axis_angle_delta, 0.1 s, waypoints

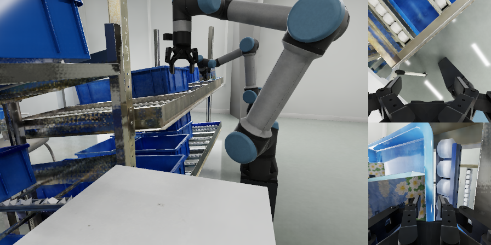R 508 -807 176, -11 -69 -72, -9 73 -68, 29. L 336 594 307, 0 0 -100, -66 -75 0, 85. Camera 59 1494 346, 28 -92 -26, -96 -29 0

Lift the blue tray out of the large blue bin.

right position: -0.1 -0.8 -1.0; rotation: 0.88 0.43 -0.20 0.5; gripper: 0.0
left position: 0.0 0.0 0.0
